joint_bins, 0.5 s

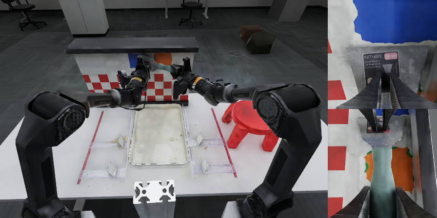R joints 16 106 -62 -31 -42 -66, 483 -78 280, 86 52 -1, 1 0 100, 27. L joints -31 113 -75 -27 -39 -74, 530 38 276, 97 -26 1, -1 0 100, 9. Camera -121 -4 637, 72 -4 -70, -5 -100 -1

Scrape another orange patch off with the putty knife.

143 135 116 146 138 116 0 142 121 141 153 127 106 23
